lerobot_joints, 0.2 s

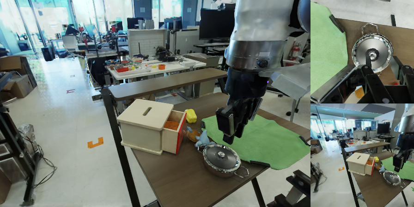R joints -2 26 20 -133 -21 156 21, 475 178 124, -3 0 -100, -25 97 1, 38. Camera 268 455 369, 83 -30 -46, -36 -93 -3
{"j1.pos": -1.9, "j2.pos": 26.0, "j3.pos": 19.6, "j4.pos": -132.9, "j5.pos": -20.7, "j6.pos": 155.6, "j7.pos": 20.6, "grip.pos": 43}

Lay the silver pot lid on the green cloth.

{"j1.pos": -1.3, "j2.pos": 27.8, "j3.pos": 18.5, "j4.pos": -131.5, "j5.pos": -22.6, "j6.pos": 157.0, "j7.pos": 19.7, "grip.pos": 43}
